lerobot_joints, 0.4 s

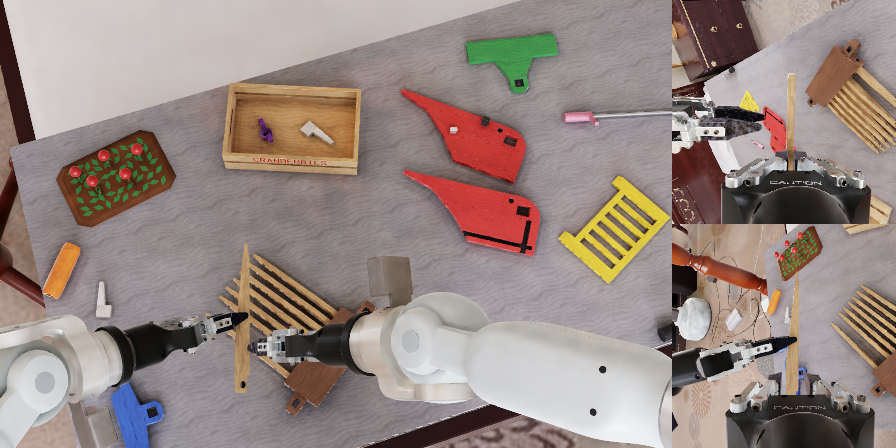R joints 97 69 -123 125 -157 -14 1, 396 48 368, 28 62 -73, -6 -75 -66, 29. L joints -80 -32 115 -112 28 -36 -6, 446 68 346, 20 -78 -59, 28 62 -73, 7. Camera 164 15 1458, 32 -8 -95, -25 -97 0
{"right_j1.pos": 97.1, "right_j2.pos": 68.6, "right_j3.pos": -122.6, "right_j4.pos": 124.8, "right_j5.pos": -157.1, "right_j6.pos": -14.1, "right_j7.pos": 1.0, "right_grip.pos": 28, "left_j1.pos": -80.3, "left_j2.pos": -32.3, "left_j3.pos": 114.9, "left_j4.pos": -111.6, "left_j5.pos": 28.1, "left_j6.pos": -35.9, "left_j7.pos": -6.3, "left_grip.pos": 7}

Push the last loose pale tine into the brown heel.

{"right_j1.pos": 98.7, "right_j2.pos": 69.1, "right_j3.pos": -123.8, "right_j4.pos": 125.1, "right_j5.pos": -156.9, "right_j6.pos": -15.0, "right_j7.pos": 0.1, "right_grip.pos": 29, "left_j1.pos": -80.3, "left_j2.pos": -32.3, "left_j3.pos": 114.9, "left_j4.pos": -111.6, "left_j5.pos": 28.1, "left_j6.pos": -35.9, "left_j7.pos": -6.3, "left_grip.pos": 0}
